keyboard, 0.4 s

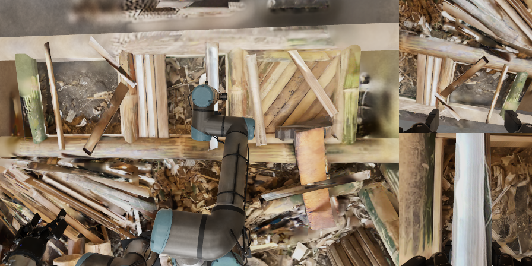R -147 1313 22, -1 100 0, -100 -1 0, 53. L -614 850 -353, -10 87 47, -98 0 -21, 87. Camera 1446, -15 98 -10, 99 15 0

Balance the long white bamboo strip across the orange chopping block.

R> r18 s1 x40
